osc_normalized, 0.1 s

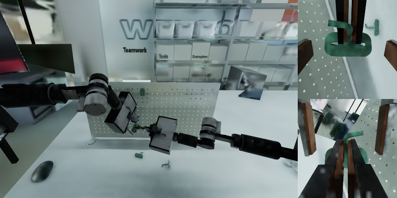R 647 33 214, 39 92 -1, 79 -33 51, 3. L 654 54 216, 41 -29 -86, -81 32 -49, 66. Base. Camera 121 -2 606, 90 -2 -43, -2 -100 1

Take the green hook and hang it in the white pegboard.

[0.000, 0.000, 0.000, 0.000, 0.000, 0.000, 1.00, -0.019, 0.062, 0.079, 0.000, 0.000, 0.000, -0.75, 0.000, 0.000, 0.000]
